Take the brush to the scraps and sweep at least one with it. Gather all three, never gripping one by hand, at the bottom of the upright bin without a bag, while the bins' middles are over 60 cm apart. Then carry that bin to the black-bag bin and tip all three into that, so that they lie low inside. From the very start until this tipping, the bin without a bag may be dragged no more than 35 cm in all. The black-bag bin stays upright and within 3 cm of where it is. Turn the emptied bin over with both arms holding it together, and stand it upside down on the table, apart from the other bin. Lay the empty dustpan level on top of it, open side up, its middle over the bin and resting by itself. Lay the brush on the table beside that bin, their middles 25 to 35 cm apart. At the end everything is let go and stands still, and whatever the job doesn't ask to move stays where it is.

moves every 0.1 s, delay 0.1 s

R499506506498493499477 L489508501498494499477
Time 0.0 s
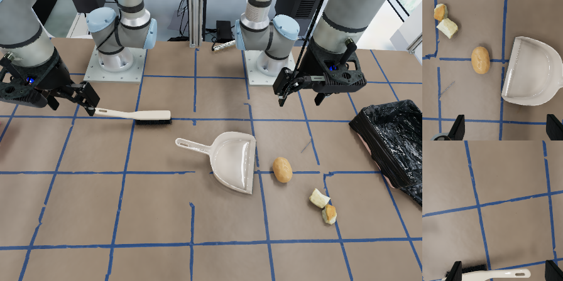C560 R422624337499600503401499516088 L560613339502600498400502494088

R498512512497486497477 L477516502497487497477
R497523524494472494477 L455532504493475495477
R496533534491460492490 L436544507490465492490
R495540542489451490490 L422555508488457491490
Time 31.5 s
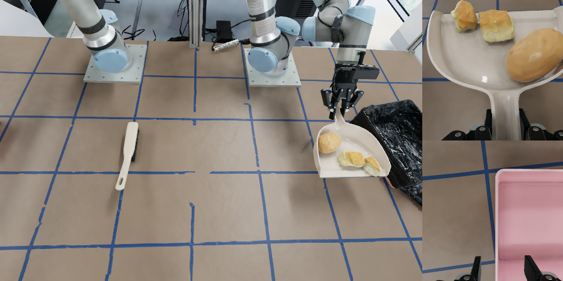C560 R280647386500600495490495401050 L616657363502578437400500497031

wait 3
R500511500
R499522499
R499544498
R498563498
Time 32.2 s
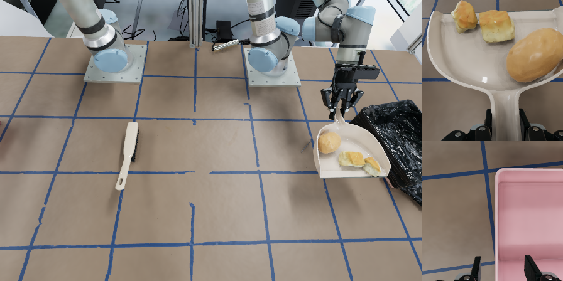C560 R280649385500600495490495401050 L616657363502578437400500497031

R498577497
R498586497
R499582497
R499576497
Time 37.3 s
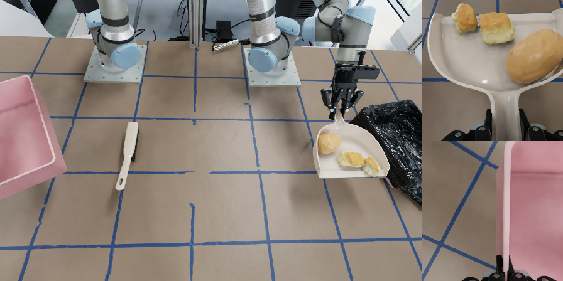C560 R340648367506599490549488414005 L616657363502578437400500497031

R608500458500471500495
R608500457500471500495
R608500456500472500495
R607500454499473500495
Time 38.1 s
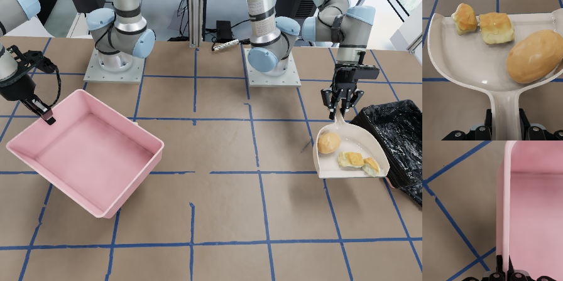C560 R394649344510599494585488448005 L616657363502578437400500497031

R607500453500475500495
R607500453500475500495
R607500453500476500495
R607500453500476499495
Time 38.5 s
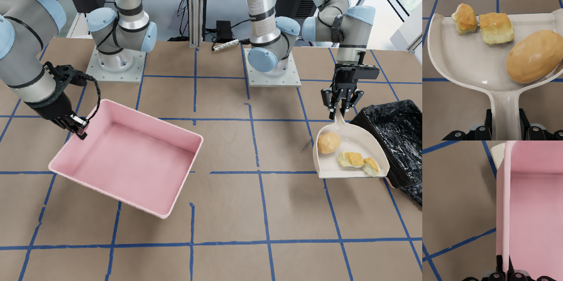C560 R419649333511599496594489467005 L616657363502578437400500497031

R606502454500477499495
R605505455500477499495
R599515459500479499495
R593525462499480500495
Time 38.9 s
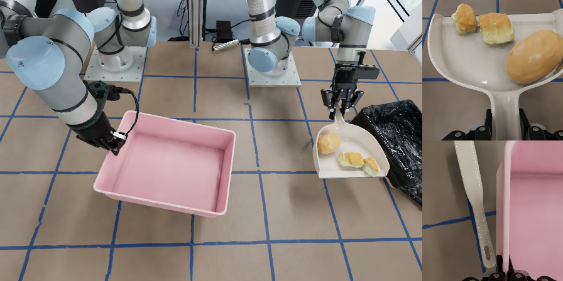C560 R444650322512599499598488485005 L616657363502578437400500497031

R574542471499485500495
R556556478499488500495
R536567486500493500495
R521574491500496500495
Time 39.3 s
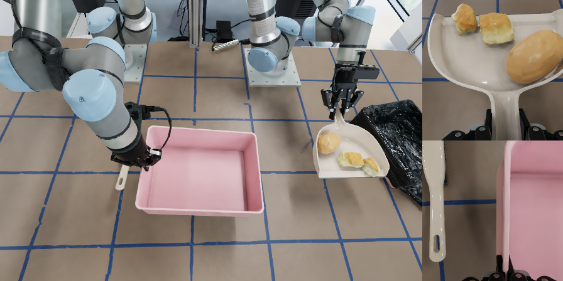C560 R462657314512599500599488498005 L616657363502578437400500497031

R511571496
R506566498
R503552500
R502539500
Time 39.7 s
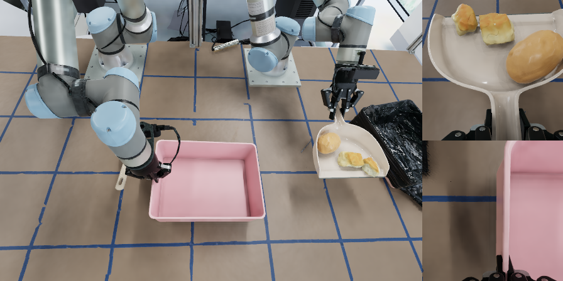C560 R466676312511599500599489501005 L616657363502578437400500497031

R501525500
R501515500
R501508500
R501504500
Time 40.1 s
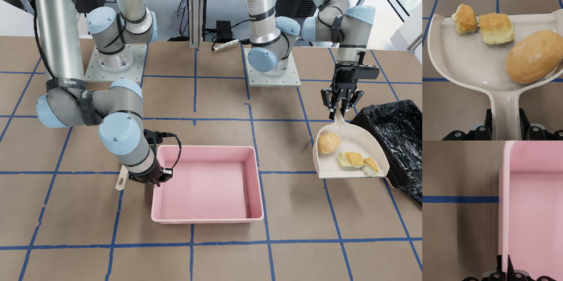C560 R467683312511599500599489501005 L616657363502578437400500497031

hold
hold
hold
hold
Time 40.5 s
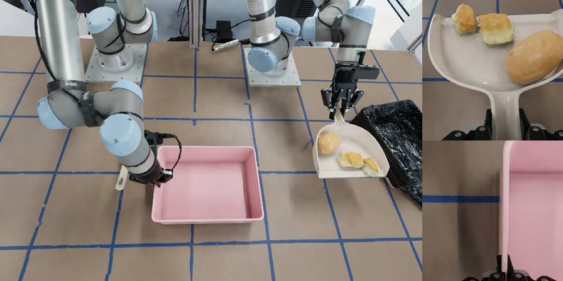C560 R467684312512599500599488501005 L616657363502578437400500497031

R500498501500500500540 L486500499
R500498501500500500540 L473499498
R500497501500500500540 L445499497501500500490
R500496501500500500540 L423498496
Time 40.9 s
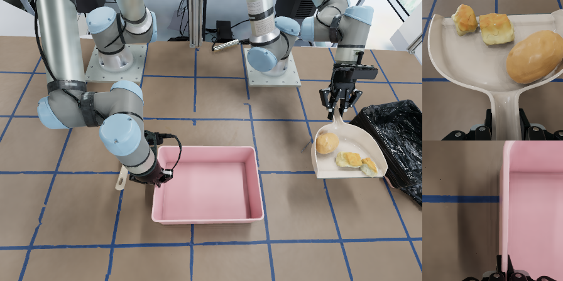C560 R467684312512599500599488502010 L613657363502578437400500497031

R495483500500500500530 L405498496502501500490
R491471500500500500514 L395497496
R481444503497500500500 L389497496502501500490
R473422505495500500500 L387497497502500500490
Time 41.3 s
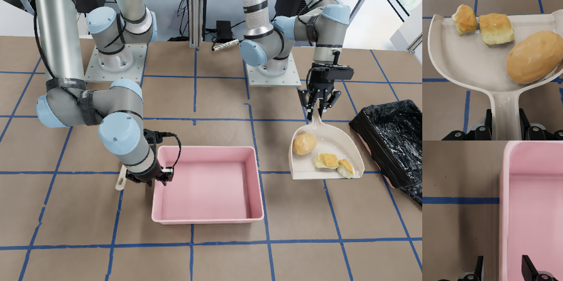C560 R467683313512599500599488502045 L596657362502579439400500497031

R467425529479502500500 L386497496502500500490
R463434553464503501500 L385496496502500500490
R464457574451505502500 L385496496
R472474567456504502500 L412497497
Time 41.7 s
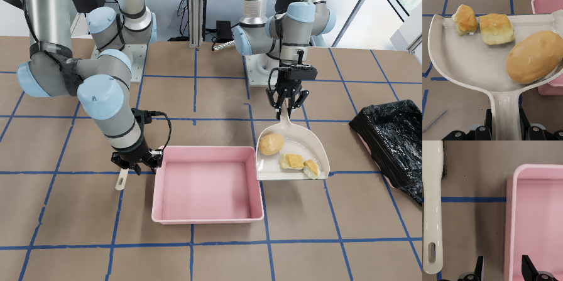C560 R459665318511598486599489502045 L566656361501581441400500497031

R475487573453505502500 L411497497501500500490
R481493560462504501500 L437498498
R483496558464504501500 L429498497502500500490
R484497556465504501500 L419498496
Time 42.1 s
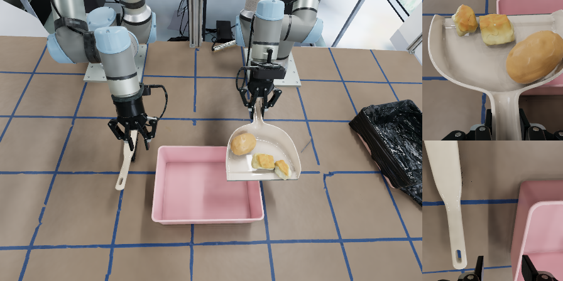C560 R453662334509587451600491503045 L545656360501581442400500497031

R488497542474503501500 L406498496503501500490
R492496530482502501500 L395498495
R495496518489501500500 L405495492511501500490
R497496509494501500500 L418493489519500500490
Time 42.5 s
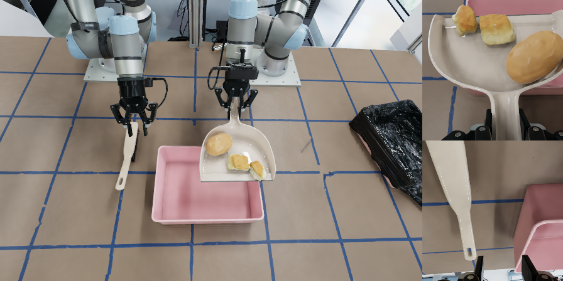C560 R450662344507573432600493502045 L524655359501583444400500498031

R498497504 L443491487526500500490
R499498501 L464490485530500500490
L480491484533500500490
L491491482534500500490
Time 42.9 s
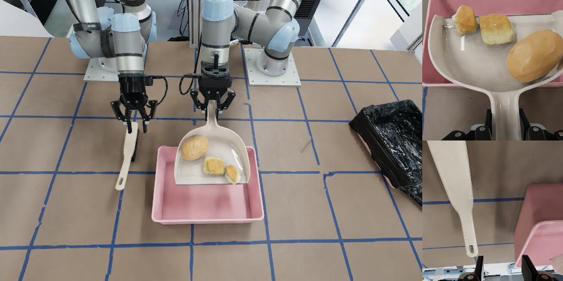C560 R450661346507570429600493502045 L508653355501592460400500498031

L497493479534500501490
L499494477534500501490
L500493475535500501490
L501492474535500501490
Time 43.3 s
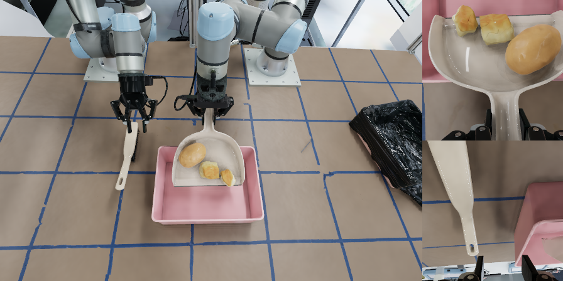C560 R450661346506570429600493502045 L506652351501599484400500498031

L501486476536500501490
L501481478536499500490
L501476481536499500490
L501472483536499500490
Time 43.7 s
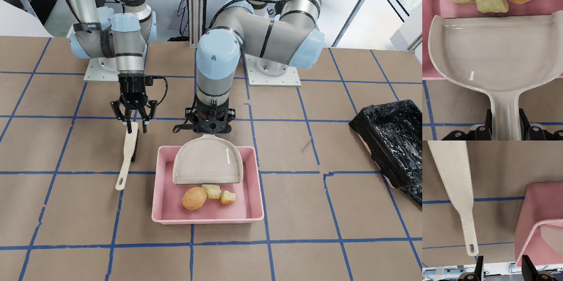C560 R450661346506570429600493502045 L506649345500599517400500498031

L501474486532500501490
L501477489528500501490
L501484493520500501490
L500490496513500500490
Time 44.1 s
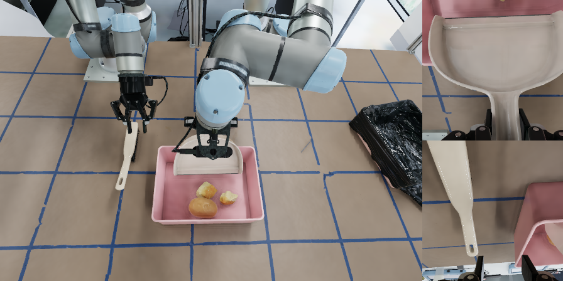C560 R450661346506570429600493502045 L507643341500590543400501498031

L500495498507500500490
L500498498503500500490
hold
hold
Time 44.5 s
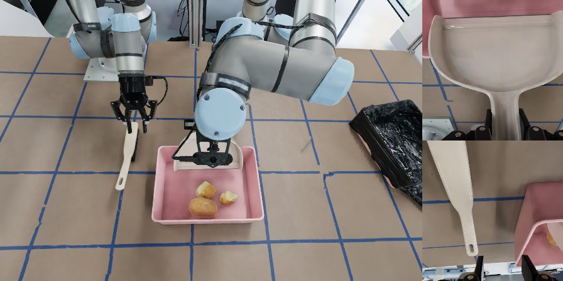C560 R450661346506570429600493502045 L507641340500587550400501498031

hold
hold
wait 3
L500489509496500500490
L500478517491500500490
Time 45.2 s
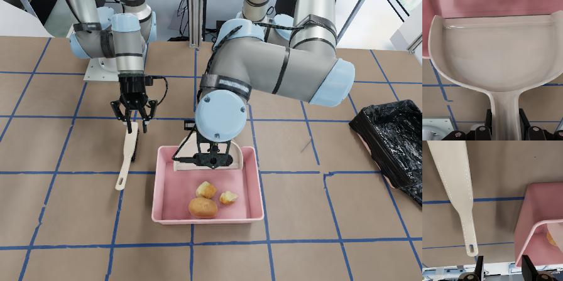C560 R450661346506570429600493502045 L507641340500587550400500498031

L502456534481499500490
L504437547473499499490
L528438548467496498490
L551444545464492497490
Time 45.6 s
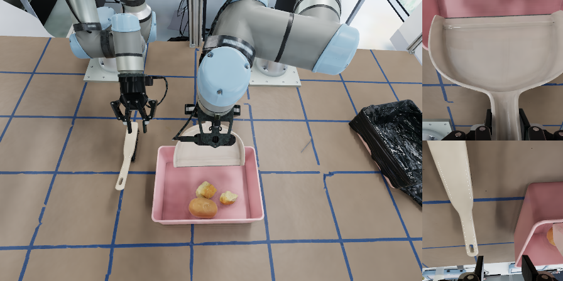C560 R450661346506570429600493502045 L507632346500592539400500498031

L577464532466488496490
L596482520469485496490
L607500511472483496490
L612512505474482495490
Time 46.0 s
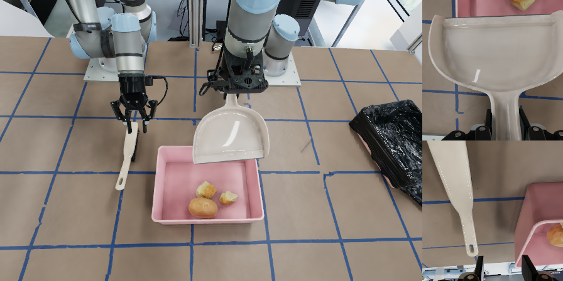C560 R450661346506570429600493502045 L523622354500599511401501489031

L613523502475482495490
L612531500476482494490
L610541498477482493490
L607548498478482493490
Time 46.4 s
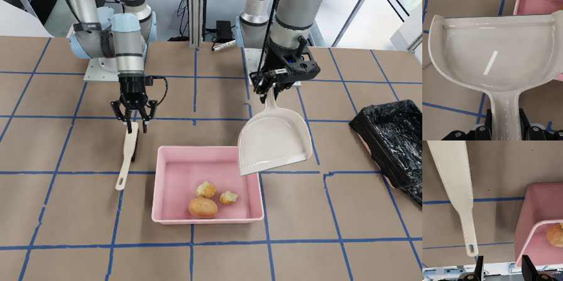C560 R450661346506570429600493502045 L550627354504599490403501474031

L603556497479483492490
L600562497480483492490
L594568497481484492490
L589571497482485492490
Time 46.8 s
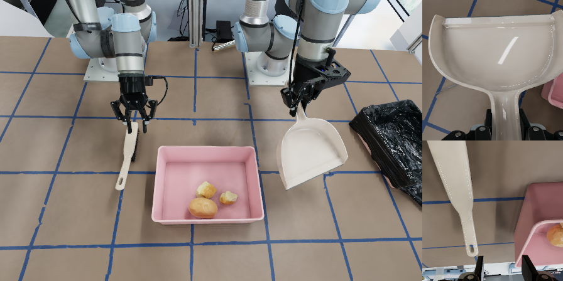C560 R450661346506570429600493502045 L575640353512596474408501460031

L576577498484487493490
L565581498486489493490
L545585500490492495490
L529588501493495496490
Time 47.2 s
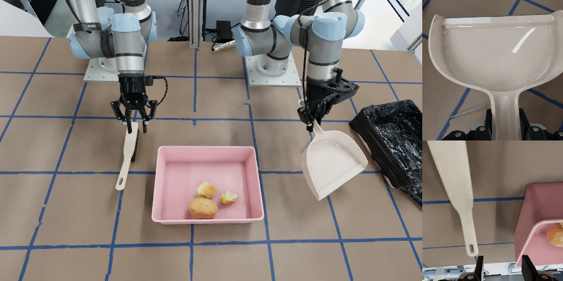C560 R450661346506570429600493502045 L593656352520591464413500451031

L515580502495497497490
L507571503497499498490
L503554503
L501541503
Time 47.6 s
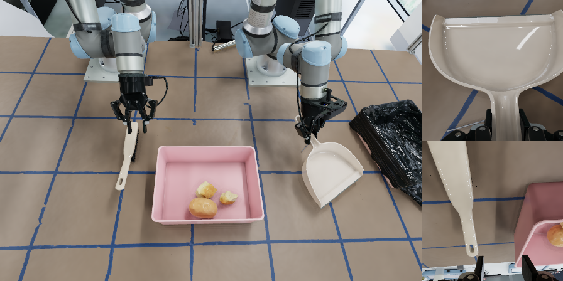C560 R450661346506570429600493502045 L599678351525588459415500447031

L501526502
L500515501
L500508501
L500504501
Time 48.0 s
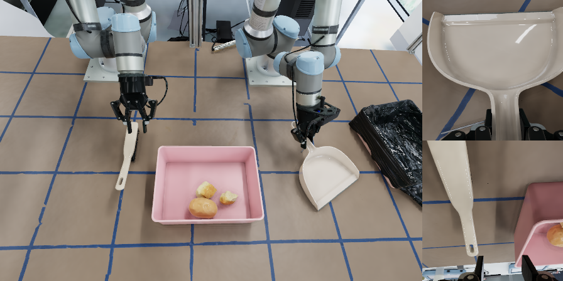C560 R450661346506570429600493502045 L600685352525587459415500447031

L500502501
hold
hold
hold
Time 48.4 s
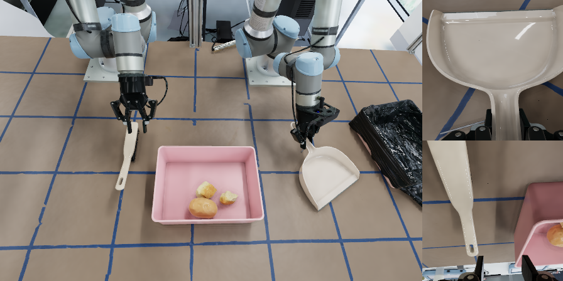C560 R450661346506570429600493502045 L600686352525587459415500447031

hold
L500500500500500500520
L500499500500500500520
L500498501500500500520
L499498501500500500520
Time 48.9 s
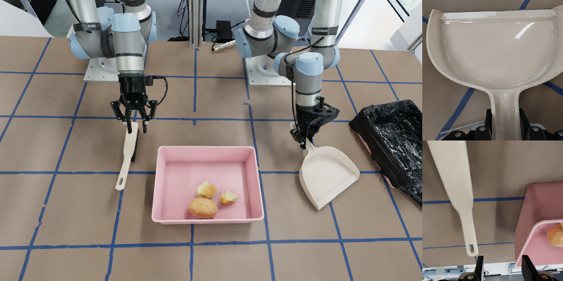C560 R450661346506570429600493502045 L600686352525587459415500447032

L496486506500500500517
L493475511
L482453519499494505500
L472434526498488509500
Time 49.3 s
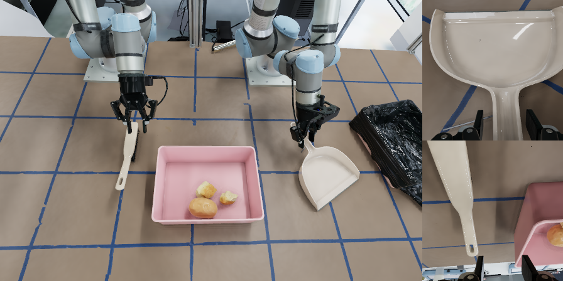C560 R450661346506570429600493502045 L599685353525588459415500447050

L461439519495472521500
L454448510492459531500
L450464499490448539500
L449477491489441545500
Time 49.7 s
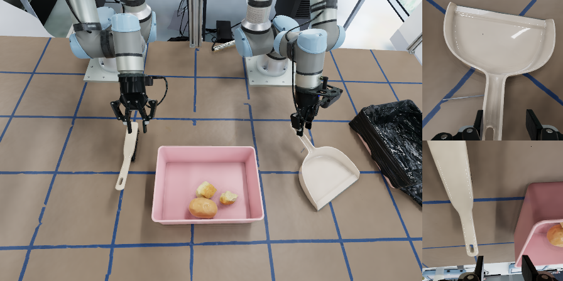C560 R450661346506570429600493502045 L591670358520590461428486432050

L448486485489437547500
L449491482488435549500
L449493480488435549500
L449494479488434550500
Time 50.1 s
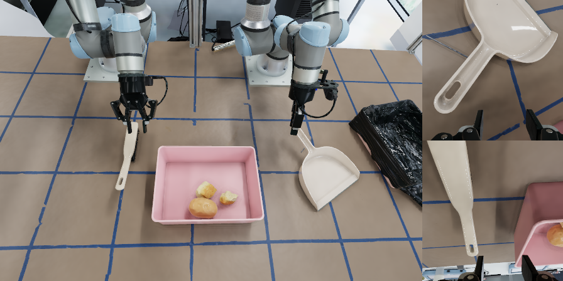C560 R450661346506570429600493502045 L579666355506591458480460410050

L449495478488434550500
L449496479488434551500
L449496479488434551500
L448495479488433552500
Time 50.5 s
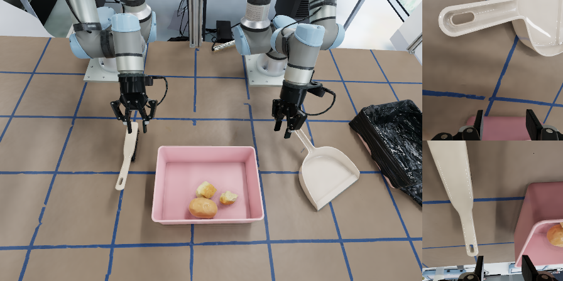C560 R450661346506570429600493502045 L568665350495586450544456422050

L448495478487432553500
L447495478487430554500
L452495480488436549500
L456496482489442545500
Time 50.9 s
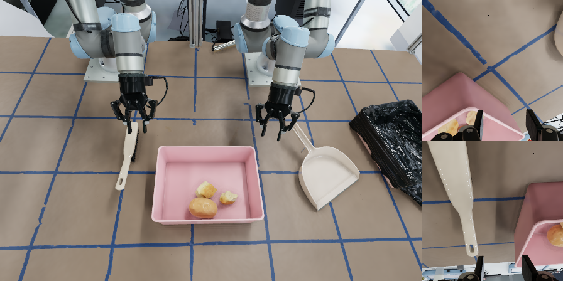C560 R450661346506570429600493502045 L557665346492579439587476458050

L465496486491456535500
L475497490493469525500
L484497493495482515500
L491497496497491508500
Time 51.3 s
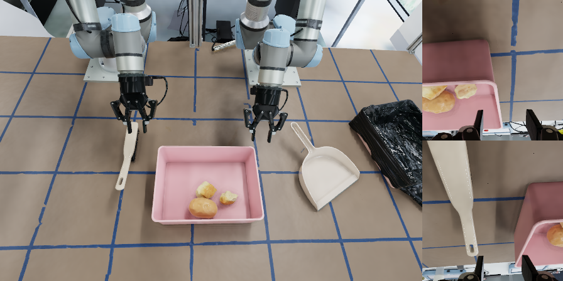C560 R450661346506570429600493502045 L549664342495572431600502496050

L495498498498496504500
L497498499499498502500
L498498499
hold
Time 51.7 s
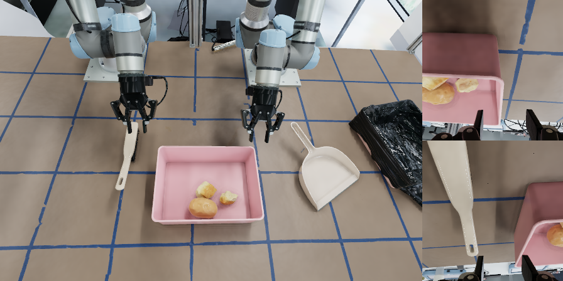C560 R450661346506570429600493502045 L548664342496571430600507501050

hold
hold
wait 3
L500509494500500500495
L500518489500500500495
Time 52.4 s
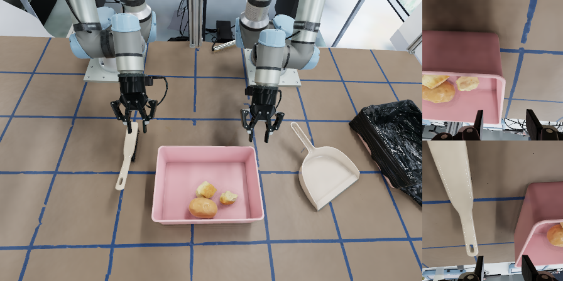C560 R450661346506570429600493502045 L547663342496571429600508502050

L499534477500500500495
L499548468
L498551464
L498551464
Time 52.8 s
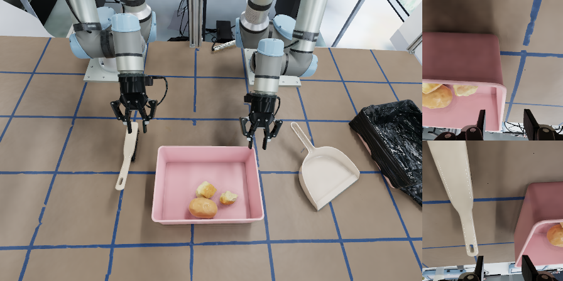C560 R450661346506570429600493502045 L547670337496571429600507502045

L498541470
L499531476
L499520484
L499512491
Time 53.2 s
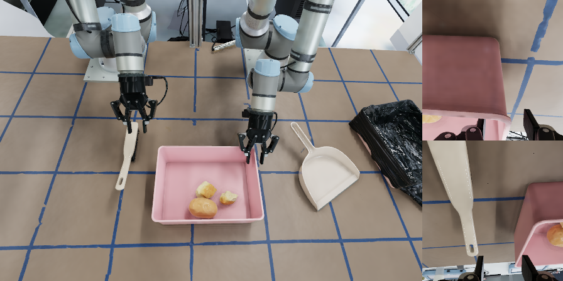C560 R450661346506570429600493502045 L547680330496571429600507502045

L500506495
L500503498
hold
hold
